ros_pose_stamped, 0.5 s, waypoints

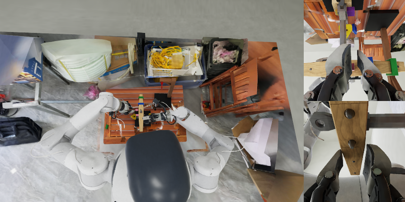R 294 60 229, -16 99 0, 0 0 -100, 31. L 359 145 218, 8 -49 -87, 100 8 4, 6. Camera 73 3 1325, 30 1 -95, 4 -100 0
right_pose: {position: {x: 0.2940, y: 0.0600, z: 0.2289}, orientation: {x: -0.705, y: -0.059, z: 0.057, w: 0.704}}
right_gripper: {position: 0.0310}
left_pose: {position: {x: 0.3592, y: 0.1450, z: 0.2183}, orientation: {x: 0.661, y: 0.705, z: -0.159, w: 0.202}}
left_gripper: {position: 0.0065}

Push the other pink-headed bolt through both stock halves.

right_pose: {position: {x: 0.2940, y: 0.0599, z: 0.2290}, orientation: {x: -0.705, y: -0.059, z: 0.057, w: 0.705}}
right_gripper: {position: 0.0133}
left_pose: {position: {x: 0.3593, y: 0.1348, z: 0.2180}, orientation: {x: 0.661, y: 0.705, z: -0.159, w: 0.202}}
left_gripper: {position: 0.0012}
